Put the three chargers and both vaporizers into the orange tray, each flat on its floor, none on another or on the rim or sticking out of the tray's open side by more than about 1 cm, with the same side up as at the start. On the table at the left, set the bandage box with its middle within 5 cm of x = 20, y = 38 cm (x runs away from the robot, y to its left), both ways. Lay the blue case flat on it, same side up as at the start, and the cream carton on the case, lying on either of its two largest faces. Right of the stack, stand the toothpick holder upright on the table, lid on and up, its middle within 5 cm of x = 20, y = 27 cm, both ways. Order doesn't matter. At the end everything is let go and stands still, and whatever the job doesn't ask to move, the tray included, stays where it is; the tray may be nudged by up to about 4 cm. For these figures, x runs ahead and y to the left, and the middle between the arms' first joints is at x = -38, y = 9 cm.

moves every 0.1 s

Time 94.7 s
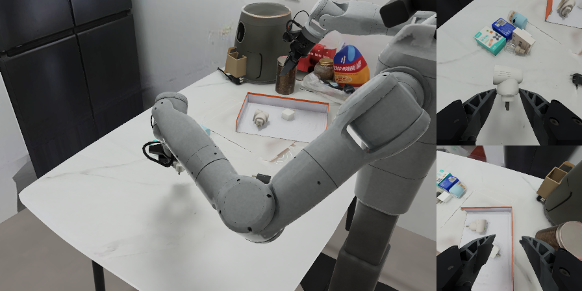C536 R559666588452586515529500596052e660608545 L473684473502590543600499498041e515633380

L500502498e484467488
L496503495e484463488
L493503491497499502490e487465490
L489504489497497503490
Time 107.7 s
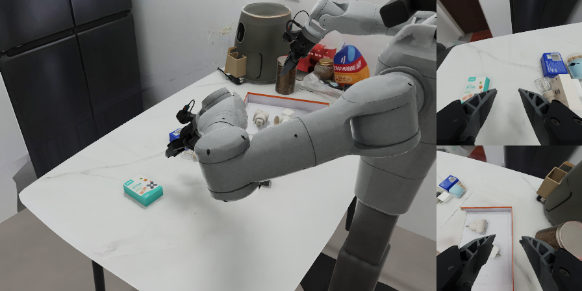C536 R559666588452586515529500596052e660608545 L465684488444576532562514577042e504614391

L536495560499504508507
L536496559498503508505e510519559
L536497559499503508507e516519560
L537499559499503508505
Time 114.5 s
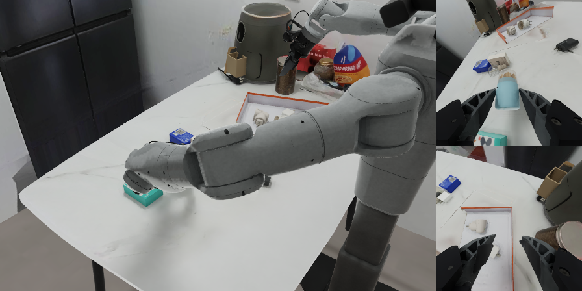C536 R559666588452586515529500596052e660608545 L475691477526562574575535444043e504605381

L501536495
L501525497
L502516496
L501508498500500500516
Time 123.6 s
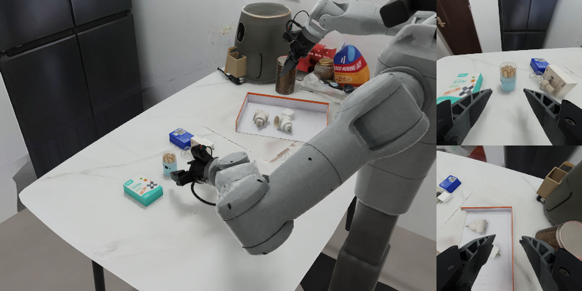C536 R559666588452586515529500596052e660608545 L471691483438547563572501569062e514626372

L511452532492500491500
L504451548489499488500
L501460565490499488510
L500474571490499489510
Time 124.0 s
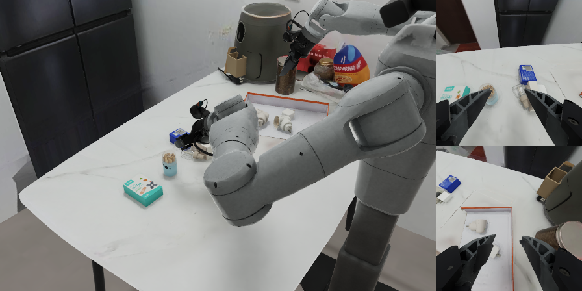C536 R559666588452586515529500596052e660608545 L475678502448568552571500571068e508624389

L499500566488499488511
L498514561488498488506
L496524542490497490500e512503565
L497524528492498493500e513503547
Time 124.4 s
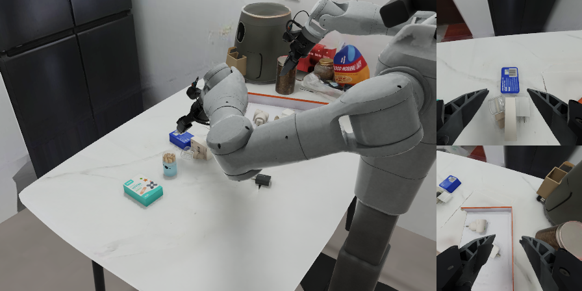C536 R559666588452586515529500596052e660608545 L476683522458581541570500571076e509625417

L496516511496498496500
L498504504
L498499500
hold
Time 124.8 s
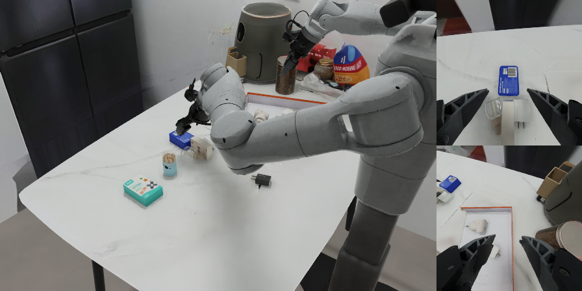C536 R559666588452586515529500596052e660608545 L475688525461584537569500572076e511626423

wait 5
L494512505
L489524511
L485533511
L484534511
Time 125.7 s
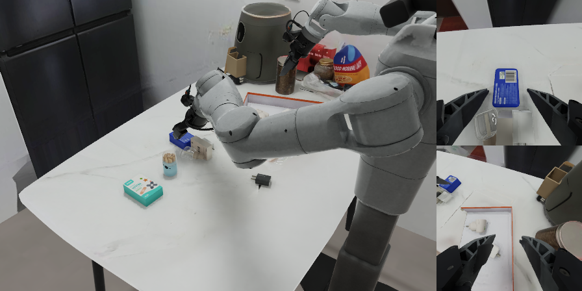C536 R559666588452586515529500596052e660608545 L471696530461584539569499572076e514626429

L487525507
L491516503
L495507501499500501463
L498503499499500501463
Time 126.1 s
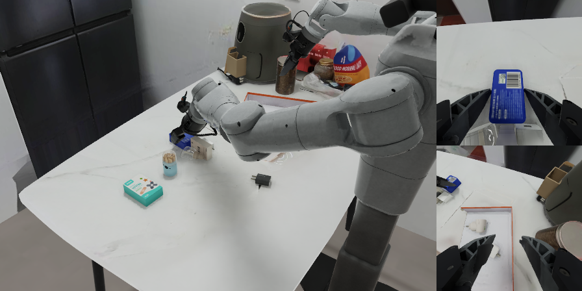C536 R559666588452586515529500596052e660608545 L468702532461584538569499572064e517626434

L500500500500500500475
L500500500500500500485
L500500500500500500484
L500500500500500500484
L500495500
L500490500
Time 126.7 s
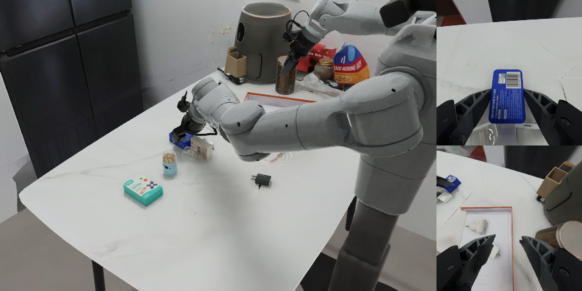C536 R559666588452586515529500596052e660608545 L468701531461584538569500573056e517626434

L500477500
L500467500
L499460502
L500460503
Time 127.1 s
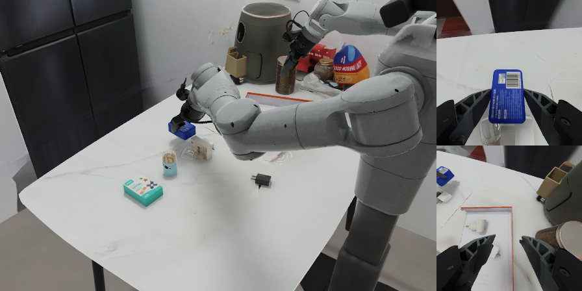C536 R559666588452586515529500596052e660608545 L468689531461584537569500573056e514623431

L500471502
L500481502
L500492500
L499496500
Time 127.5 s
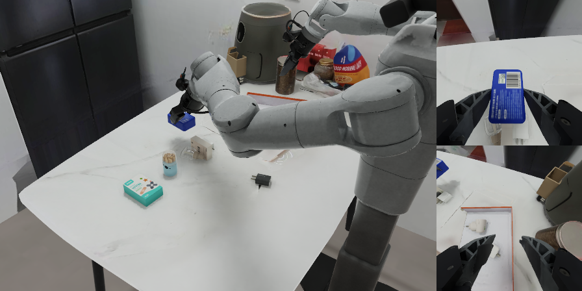C536 R559666588452586515529500596052e660608545 L468682532461584538569499573056e512621430

hold
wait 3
L498497493
L495495487
L488489471
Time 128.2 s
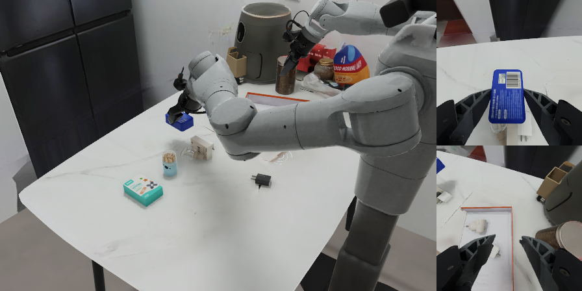C536 R559666588452586515529500596052e660608545 L466680528461584538569499572056e510620425

L485485458499499500490
L479480446
L480478443501499500490
L476484439
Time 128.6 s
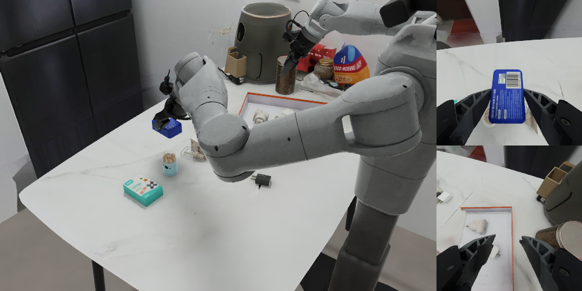C536 R559666588452586515529500596052e660608545 L459673509460584537568500574056e505619408

L477492438500499500490e494485444
L477504437499498500490e499486446
L475511436
L478518439499498500490
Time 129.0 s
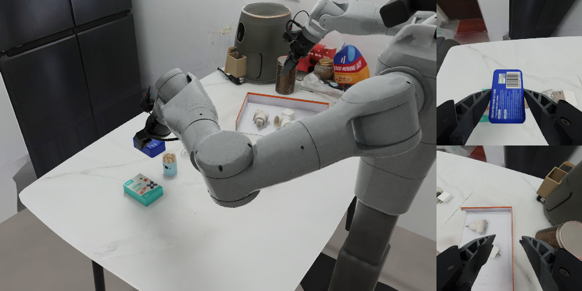C536 R559666588452586515529500596052e660608545 L448673481459584537566499575056e505614385

L480523442
L488531463
L494539480
L501542493
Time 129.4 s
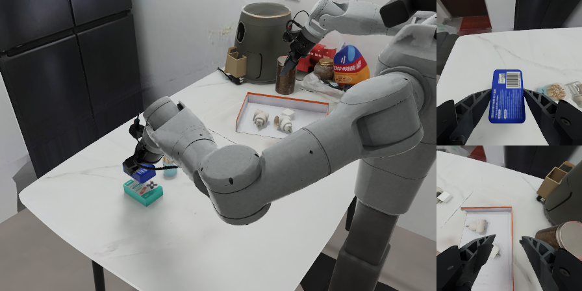C536 R559666588452586515529500596052e660608545 L443683468459584536565500576056e507614377

L502540496
L502528499
L502518498
L500507499500499500517
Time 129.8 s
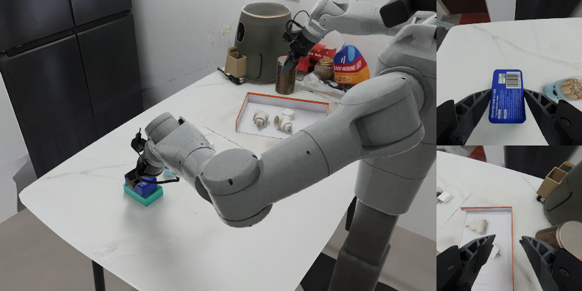C536 R559666588452586515529500596052e660608545 L443694468459584535565500576057e508617378

L501504500500500500517
L501503500500500500513
L501503500
L501503499
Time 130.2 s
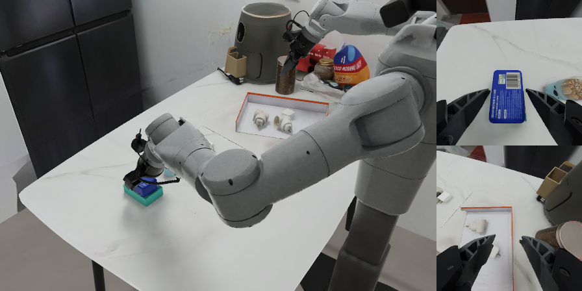C536 R559666588452586515529500596052e660608545 L443694468459584536565500576071e508618378

L501503500
hold
hold
hold
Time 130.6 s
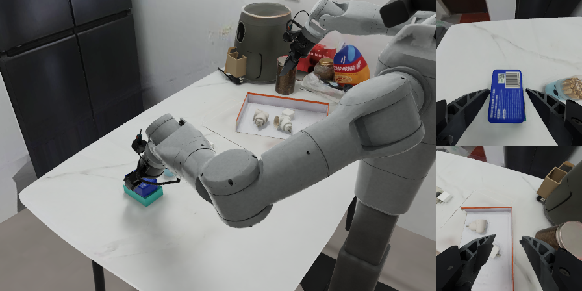C536 R559666588452586515529500596052e660608545 L443694468459584535565500576071e508618378

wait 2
L503494497
L505488495
L512475491
L517464488
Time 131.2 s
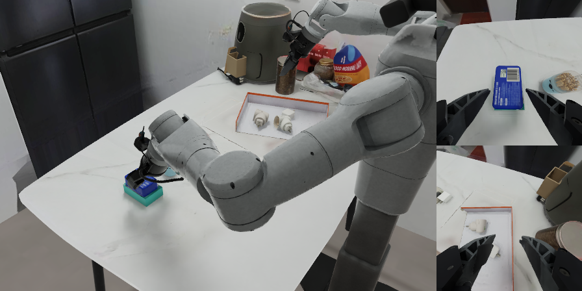C536 R559666588452586515529500596052e660608545 L447689464459584534564500577071e509616374

L527465501
L535473515500502500500
L546486534500504499500
L548493543500503499500
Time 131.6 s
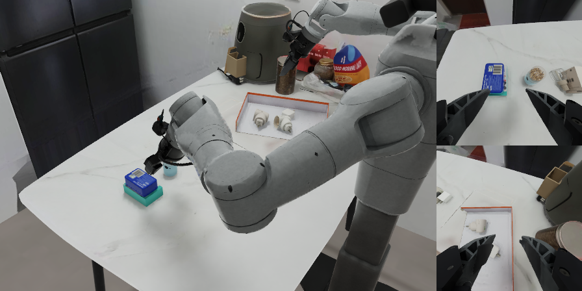C536 R559666588452586515529500596052e660608545 L461681471459585534565501576071e509615374

L553498550500504499490
L553499548500504499490
L553499547500503498485
L552499546500503498491
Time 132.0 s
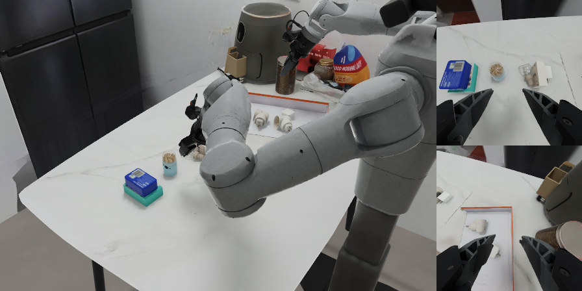C536 R559666588452586515529500596052e660608545 L479681487462586534567500574058e506620386

L546499542500503499486
L541500537499503499490
L527500525499502499495
L517499516
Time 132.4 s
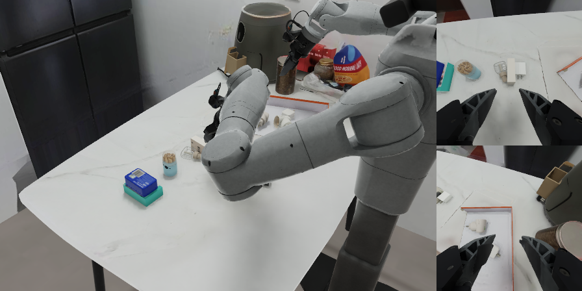C536 R559666588452586515529500596052e660608545 L496681502464587535570500571045e507624401

L505499506
L502499502e498494502
Le497494500
hold
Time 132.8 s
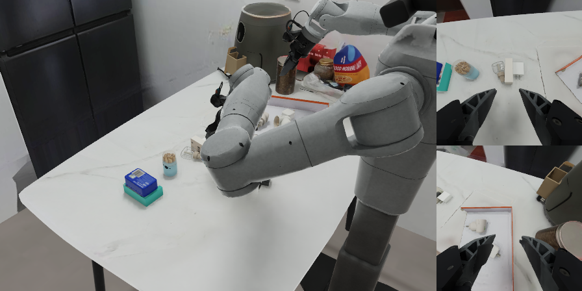C536 R559666588452586515529500596052e660608545 L497681503464587535570500571045e506624403

hold
hold
L496511505
L491523510
L488534511
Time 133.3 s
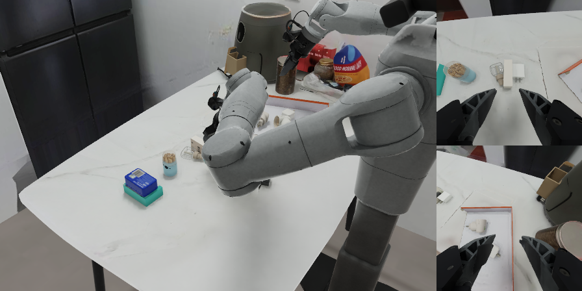C536 R559666588452586515529500596052e660608545 L494686506464586536570499571045e507625405

L487537512
L491528508
L495518503
L498508501500499500464
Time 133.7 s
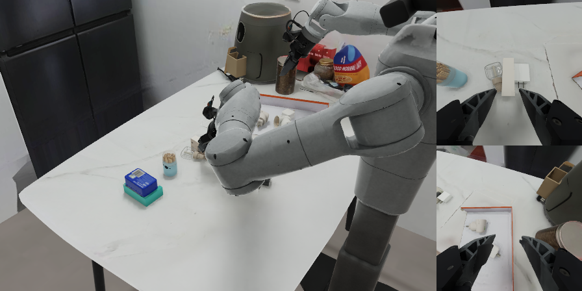C536 R559666588452586515529500596052e660608545 L491695509464586535570500572038e509627408

L500504500500499500464
L500501500500500500477
L500501500500500500487
L500501500500500500487
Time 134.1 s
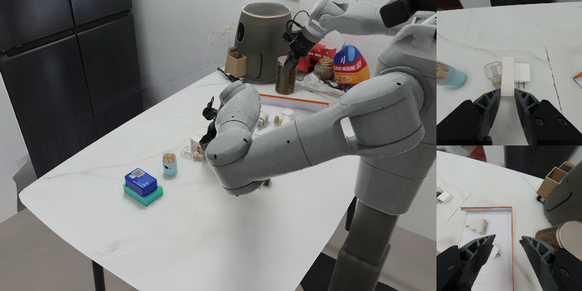C536 R559666588452586515529500596052e660608545 L491696509464586535569500572021e509628409

L500501500499500500488
L500496500
L500491500
L500476501
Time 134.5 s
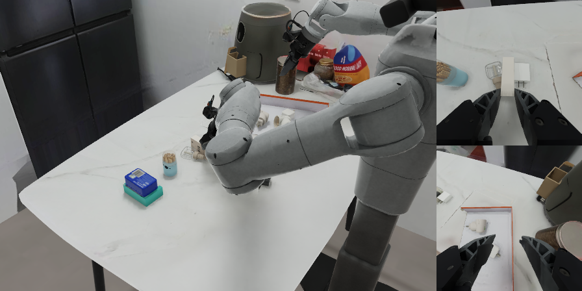C536 R559666588452586515529500596052e660608545 L491695509464587534569500572021e509627409

L499464501
L499459503
L499460502
L499469502
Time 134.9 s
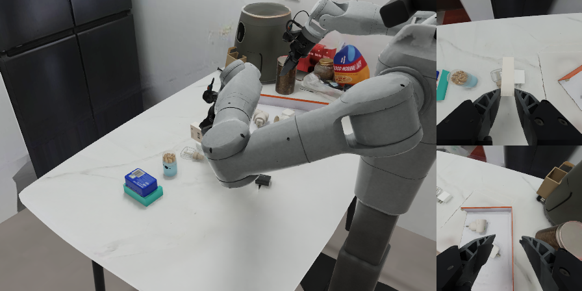C536 R559666588452586515529500596052e660608545 L491680509464587534569500572021e506622409

L498479502
L500490501
L500495501e497492499
L500498500e497493499
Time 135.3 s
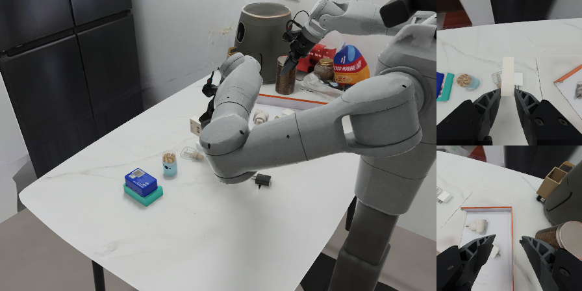C536 R559666588452586515529500596052e660608545 L491676509464587534569500572021e505620409

hold
hold
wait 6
L496500497500503503490
L493499494500505506490
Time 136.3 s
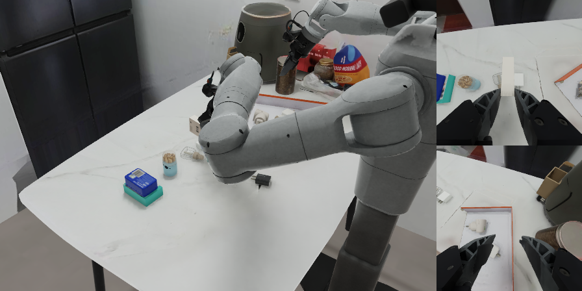C536 R559666588452586515529500596052e660608545 L490676509463586535570501571021e505619408

L484497484499511513490
L478495478498516519490
L472496469497519524490
L471495467497522527490
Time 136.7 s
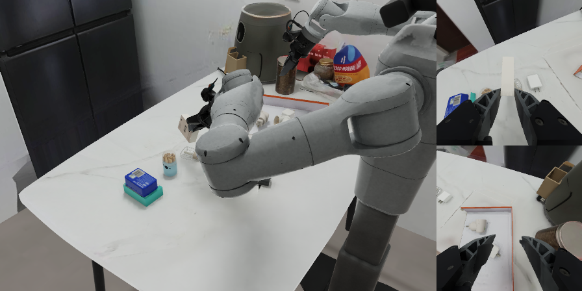C536 R559666588452586515529500596052e660608545 L479673500448572546582526551021e504616393

L470496464496522528490
L471497464496522527490
L470497464496521527490
L468498463496521527490
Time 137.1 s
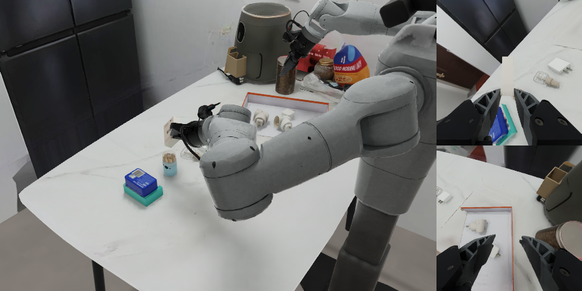C536 R559666588452586515529500596052e660608545 L468670488440553560577558527021e507609375

L469498464496521527490
L466499461496520527490
L465498462496521527490
L463498461496520527490
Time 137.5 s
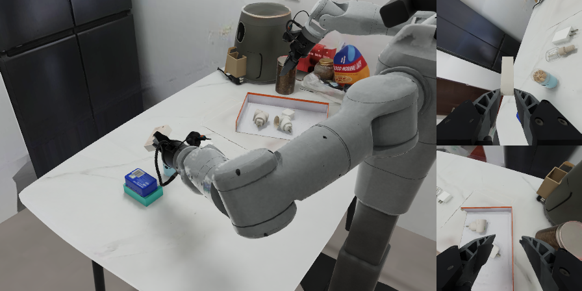C536 R559666588452586515529500596052e660608545 L455666474448529580548588499021e513604361

L463498461497520527490
L463498462497520528490
L467507467497515523490
L473516474497512518490
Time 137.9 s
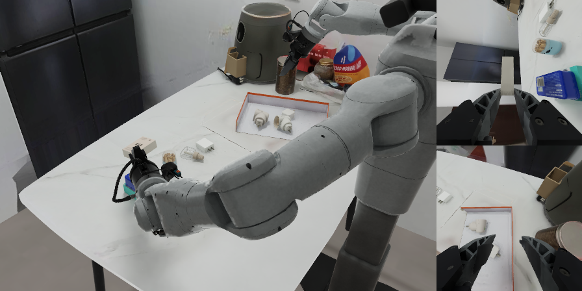C536 R559666588452586515529500596052e660608545 L442665462464514592512599489021e513605362

L486529485497508510490
L491539490498502504490
L499542497
L501541498
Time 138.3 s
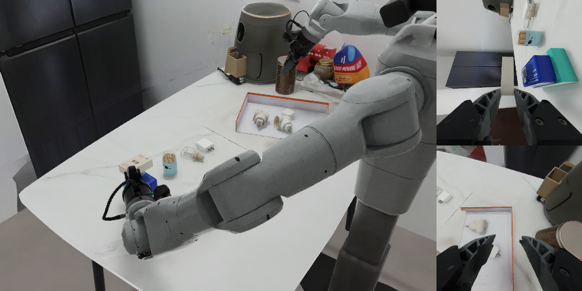C536 R559666588452586515529500596052e660608545 L439678459467513594505599488021e509612371

L501528498
L500517498
L499506499499500500534
L500503500500500500534e502505499
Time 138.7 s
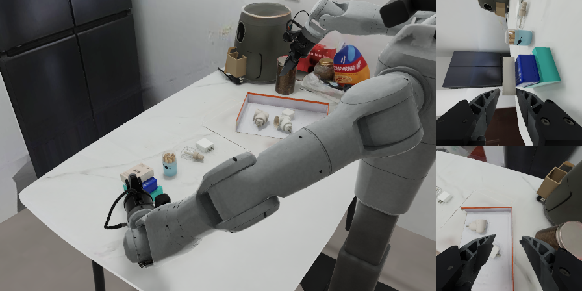C536 R559666588452586515529500596052e660608545 L439684459467514593505599487039e509616374

L501501500500500500524e502504498
L500501499500500500506
hold
hold
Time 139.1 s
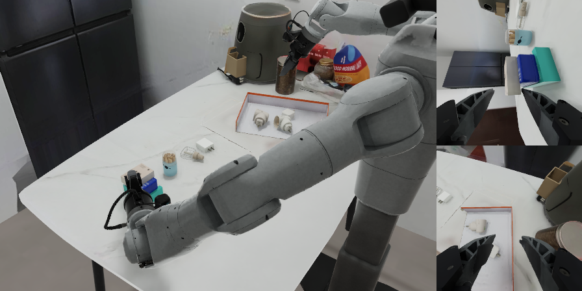C536 R559666588452586515529500596052e660608545 L439684458467514593505599487054e509617374

hold
hold
hold
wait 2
L503498491
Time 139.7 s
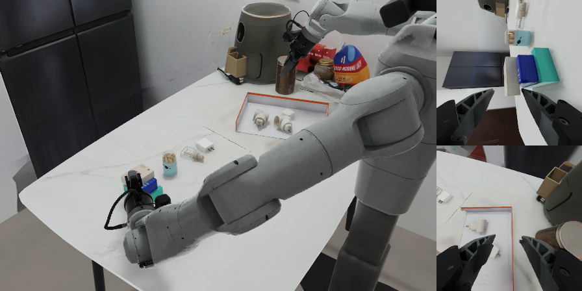C536 R559666588452586515529500596052e660608545 L440684458468514594505599487054e510616373

L506497481
L518497475495502499500
L530497477491505498500
L545496498482511496500
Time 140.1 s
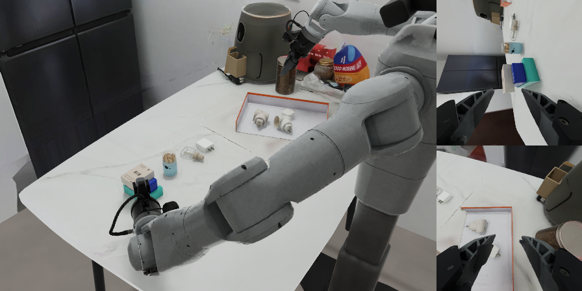C536 R559666588452586515529500596052e660608545 L447684450471521593506598480054e512611364

L556498518474516494500
L562490532474518493500
L562490531474518493500
L562490531474519493500
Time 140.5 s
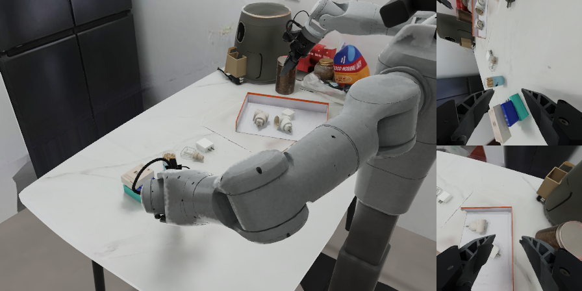C536 R559666588452586515529500596052e660608545 L471687457497561579506579439054e516601356

L562491531473519494500
L562492532473519494500
L562493531473519493500
L560495528472519493500
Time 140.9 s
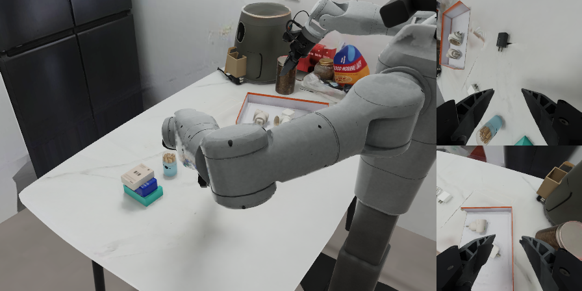C536 R559666588452586515529500596052e660608545 L500686469525588540491543410054e506597374

L560497528472519494500e475497578
L557502526472519494500e484501587
L557505526472518493500
L540506519479513496500
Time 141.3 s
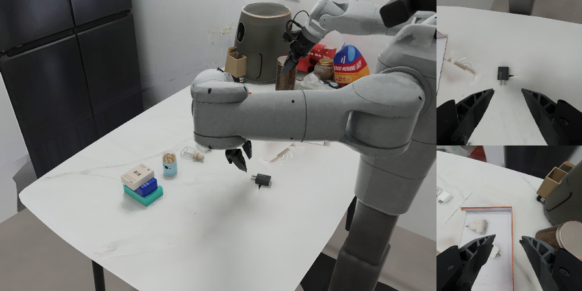C536 R559666588452586515529500596052e660608545 L521686477538592498471510405054e500597404

L526505513487508498500
L510504504493502499500
L503502501e502496509
L499501498e500495502
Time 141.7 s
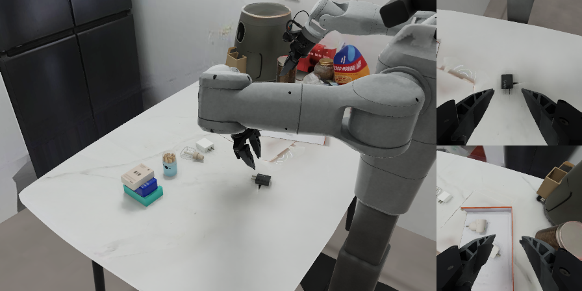C536 R559666588452586515529500596052e660608545 L528687481540591485465500406054e502597417

hold
hold
hold
L505511499
L509522498500498500500
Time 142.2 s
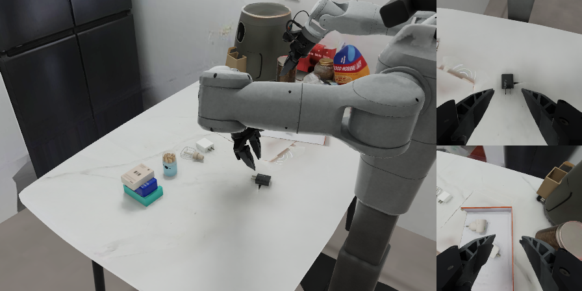C536 R559666588452586515529500596052e660608545 L529690481539591486466500406054e502598418

L515534495
L518540494499498500500
L515530494
L509518495
